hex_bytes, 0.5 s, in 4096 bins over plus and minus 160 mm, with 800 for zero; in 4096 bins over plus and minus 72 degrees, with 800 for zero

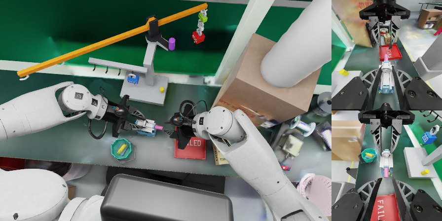R 2 771 161, -63 77 13, 20 0 98, 31. L -76 773 175, 78 60 -15, -20 1 -98, 27. Camera 907, 0 96 28, 100 0 0

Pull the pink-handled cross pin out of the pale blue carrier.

8297ED97B7EF7FF82DA2B800800800800800800FFF
